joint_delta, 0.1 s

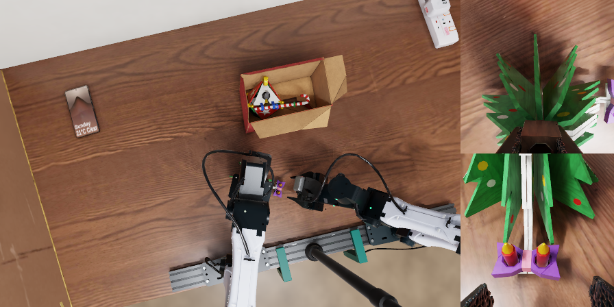R joints 52 81 20 25 -11 -8, 187 35 73, 34 72 -60, 91 -42 0, 57. L joints -22 68 52 -55 4 6, 234 152 141, 28 -18 -94, -46 -89 3, 18. Camera 209 220 1043, 12 -3 -99, -23 -97 0

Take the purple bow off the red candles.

R522506490525536529501 L499502494516481495482
